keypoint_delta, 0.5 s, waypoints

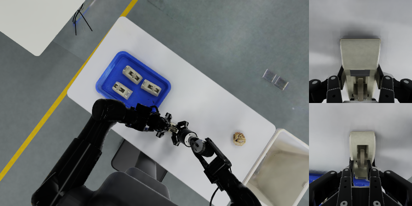R 106 932 -111, -38 91 19, -43 1 -90, 28. L 75 974 -100, 31 94 -15, 44 0 90, 50. Camera 1003, 0 100 3, 100 0 0

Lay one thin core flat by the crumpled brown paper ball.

R499500500488500474512499524 L498502502481500464518500539
